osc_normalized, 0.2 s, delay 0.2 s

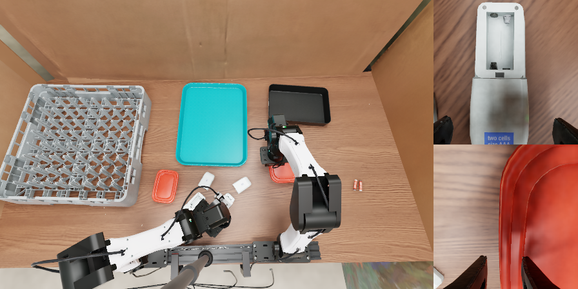R 323 -245 60, -3 0 -100, 2 -100 0, 22. L 134 -18 54, 25 -27 -93, -72 -69 0, 71. Camera 54 -33 945, 37 0 -93, -4 -100 -1

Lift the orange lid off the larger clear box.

[0.013, -0.001, 0.021, 0.002, -0.011, -0.001, 0.91, 0.000, 0.000, 0.000, 0.000, 0.000, 0.000, -0.53]
